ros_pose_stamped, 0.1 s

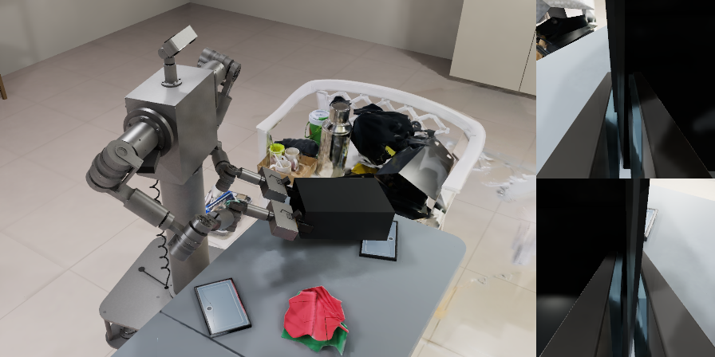R 468 52 119, 79 42 -44, 47 -88 0, 4. L 359 233 118, 74 45 -51, 51 -86 -1, 4. Camera 878 -1468 1406, -29 77 -56, 94 35 0
right_pose: {position: {x: 0.4675, y: 0.0520, z: 0.1188}, orientation: {x: -0.823, y: -0.205, z: -0.514, w: 0.128}}
right_gripper: {position: 0.0038}
left_pose: {position: {x: 0.3594, y: 0.2334, z: 0.1181}, orientation: {x: -0.838, y: -0.229, z: -0.476, w: 0.136}}
left_gripper: {position: 0.0035}

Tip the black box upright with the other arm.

right_pose: {position: {x: 0.4932, y: 0.0210, z: 0.1397}, orientation: {x: -0.836, y: -0.171, z: -0.511, w: 0.103}}
right_gripper: {position: 0.0000}
left_pose: {position: {x: 0.4010, y: 0.2104, z: 0.1409}, orientation: {x: -0.863, y: -0.200, z: -0.452, w: 0.109}}
left_gripper: {position: 0.0000}
